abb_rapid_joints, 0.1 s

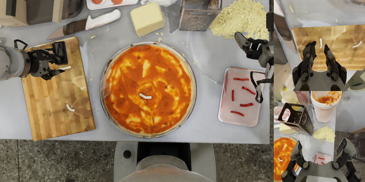R joints -69 -50 84 -135 -57 26 79, 456 -237 224, 80 13 -58, 14 -99 -3, 121. L joints 136 33 -105 -90 37 -44 1, 387 373 59, 5 -34 -94, -99 -17 0, 25. Camera 302 11 833, -1 11 -99, 0 -99 -11
T_ROB_R: MoveAbsJ [-69.4,-50.4,83.7,-135.1,-56.6,26.1,79.5], vmax, fine, tool0;
T_ROB_R: g_MoveTo 120.6;
T_ROB_L: MoveAbsJ [136.3,32.8,-105.5,-90.3,37.1,-44.4,0.5], vmax, fine, tool0;
T_ROB_L: g_MoveTo 25.1;

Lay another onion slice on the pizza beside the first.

T_ROB_L: MoveAbsJ [137.7,33.0,-105.8,-90.1,37.4,-43.4,1.0], vmax, fine, tool0;
T_ROB_L: g_MoveTo 26.1;
